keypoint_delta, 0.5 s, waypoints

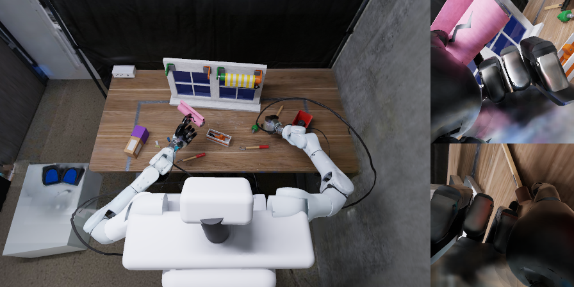R 313 1295 790, 34 70 62, 88 0 -48, 33, tips -23 -140 244, -22 -183 245, -5 -142 145, 20 -138 143, 37 -147 131. L -131 1055 697, 60 -48 64, 26 87 41, 40, tips -45 142 232, -45 194 230, -20 155 132, 0 156 130, 15 166 116. Camera 1308, -1 89 46, 100 2 0

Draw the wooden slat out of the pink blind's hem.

R500460500497501502505501498t500500500i500500500r500500500 L500500500494478490506522510t500500500i500500500
